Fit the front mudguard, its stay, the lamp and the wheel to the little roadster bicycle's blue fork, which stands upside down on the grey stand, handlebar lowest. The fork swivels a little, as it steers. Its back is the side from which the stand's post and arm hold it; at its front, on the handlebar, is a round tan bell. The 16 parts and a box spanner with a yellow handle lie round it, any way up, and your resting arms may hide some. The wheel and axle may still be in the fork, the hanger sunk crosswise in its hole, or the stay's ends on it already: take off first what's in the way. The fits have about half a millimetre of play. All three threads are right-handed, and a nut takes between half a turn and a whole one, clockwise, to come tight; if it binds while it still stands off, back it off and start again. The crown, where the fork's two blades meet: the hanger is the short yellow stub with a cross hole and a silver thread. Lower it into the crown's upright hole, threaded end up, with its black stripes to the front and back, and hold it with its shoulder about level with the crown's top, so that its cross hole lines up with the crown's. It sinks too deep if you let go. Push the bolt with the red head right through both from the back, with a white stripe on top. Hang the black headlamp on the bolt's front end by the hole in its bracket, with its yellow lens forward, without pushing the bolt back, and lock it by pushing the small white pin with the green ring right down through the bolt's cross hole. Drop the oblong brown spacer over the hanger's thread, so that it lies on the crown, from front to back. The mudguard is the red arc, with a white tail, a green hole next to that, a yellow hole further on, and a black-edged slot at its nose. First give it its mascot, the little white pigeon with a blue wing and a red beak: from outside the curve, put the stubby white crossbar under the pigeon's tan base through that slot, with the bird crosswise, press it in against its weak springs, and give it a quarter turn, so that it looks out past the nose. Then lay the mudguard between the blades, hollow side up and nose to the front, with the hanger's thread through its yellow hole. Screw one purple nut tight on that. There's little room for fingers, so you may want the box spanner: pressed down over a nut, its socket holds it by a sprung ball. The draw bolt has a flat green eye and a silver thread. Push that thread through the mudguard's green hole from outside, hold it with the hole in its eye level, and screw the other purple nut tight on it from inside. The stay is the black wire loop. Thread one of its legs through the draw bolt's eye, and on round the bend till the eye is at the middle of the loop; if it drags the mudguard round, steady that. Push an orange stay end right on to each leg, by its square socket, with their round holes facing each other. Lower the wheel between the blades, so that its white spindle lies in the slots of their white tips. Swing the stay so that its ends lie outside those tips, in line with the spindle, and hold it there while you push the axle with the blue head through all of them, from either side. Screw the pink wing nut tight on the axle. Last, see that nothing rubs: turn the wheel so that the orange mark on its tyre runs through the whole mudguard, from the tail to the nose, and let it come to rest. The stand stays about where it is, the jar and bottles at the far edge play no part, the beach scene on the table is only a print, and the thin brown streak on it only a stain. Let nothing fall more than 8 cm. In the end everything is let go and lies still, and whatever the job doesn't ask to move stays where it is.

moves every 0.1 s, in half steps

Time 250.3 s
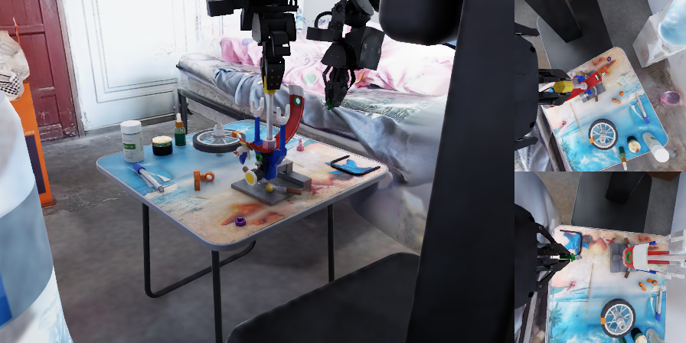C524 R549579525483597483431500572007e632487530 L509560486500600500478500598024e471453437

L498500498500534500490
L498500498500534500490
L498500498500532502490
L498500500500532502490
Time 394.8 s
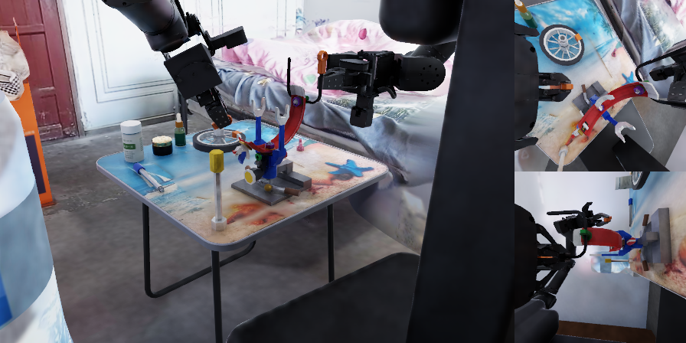C524 R536558494424498435565500424005e635504522 L484581501544589512508509401012e459497416

L540420515510486469490
L542426516510486467490
L542432516512484467490
L542438516512484469490
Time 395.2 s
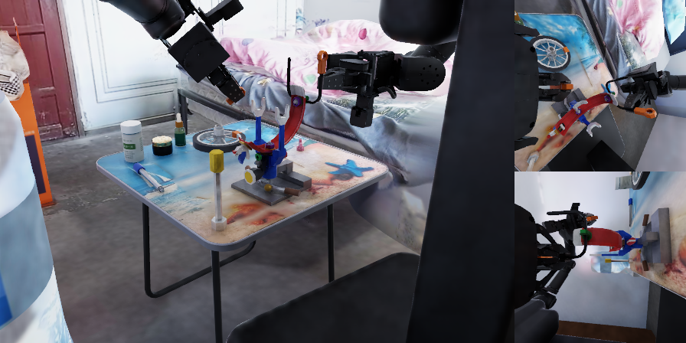C524 R536558494424498435565500424005e635504522 L492567504561576524522513403012e456495410

L543442514510486469490
L545440514510486467490
L543440514510484467490
L543440514510484467490e493502477
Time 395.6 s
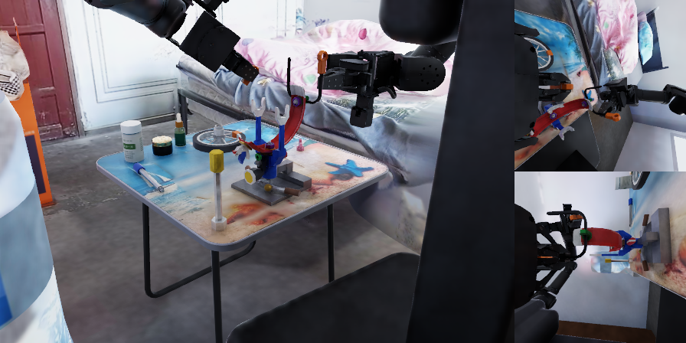C524 R536558494424498435565500424005e635504522 L499556507572560535534513407012e455497405

L543442514510484467490e495502479
L541446510510486469490
L543454510510486469490
L543460512510486467490
